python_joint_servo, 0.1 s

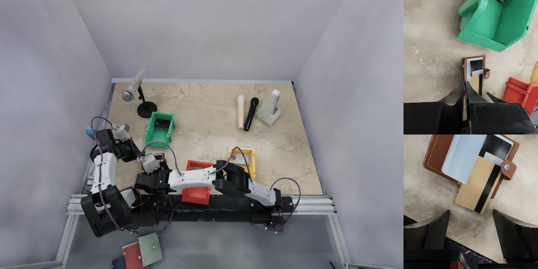R joints 84 134 106 -37 33 43, 115 214 21, 57 31 -77, 54 -84 6, 79. L joints 23 61 33 -38 31 0, 217 301 77, 53 -34 -77, 12 -87 47, 2. Camera -161 20 962, 48 -1 -87, 0 -100 1
right.servo_j([1.458, 2.337, 1.854, -0.639, 0.585, 0.746])
right.gripper.move(0.079)
left.servo_j([0.398, 1.057, 0.584, -0.665, 0.549, -0.008])
left.gripper.move(0.002)

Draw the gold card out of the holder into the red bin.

right.servo_j([1.447, 2.331, 1.887, -0.614, 0.610, 0.750])
right.gripper.move(0.080)
left.servo_j([0.395, 1.064, 0.580, -0.672, 0.550, -0.010])
left.gripper.move(0.000)
